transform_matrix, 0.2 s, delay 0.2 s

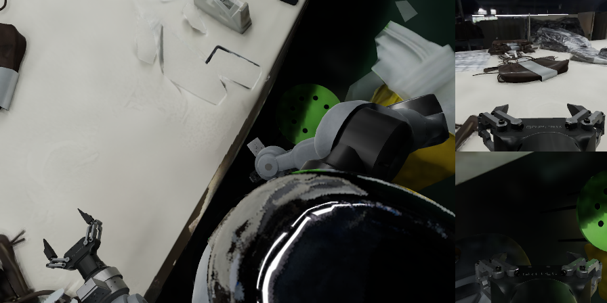R 111 -271 -162, 4 -19 -98, -30 -94 17, 102. L 422 227 172, 95 -13 -28, -14 -99 -2, 102. Camera 76 12 1013, 15 -20 -97, -80 -60 0
right matrix: 0.955 -0.295 0.040 0.111 -0.282 -0.939 -0.194 -0.271 0.095 0.174 -0.980 -0.162; gripper: 0.102
left matrix: 0.273 -0.139 0.952 0.422 -0.062 -0.990 -0.127 0.227 0.960 -0.024 -0.279 0.172; gripper: 0.102

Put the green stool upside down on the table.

right matrix: 0.982 -0.142 0.122 0.098 -0.082 -0.912 -0.401 -0.314 0.169 0.384 -0.908 -0.201
